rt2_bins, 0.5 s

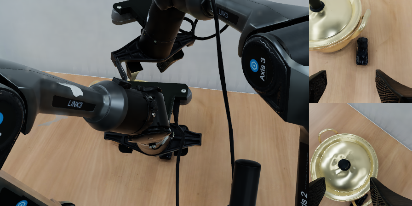R 358 132 172, 32 29 -90, 64 -77 -2, 63. L 247 91 81, 59 4 -81, 10 -100 1, 70. Camera -269 -5 590, 77 15 -62, 19 -98 0

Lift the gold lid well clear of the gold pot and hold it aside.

0 129 138 119 124 131 132 95 132 122 123 129 130 130 76
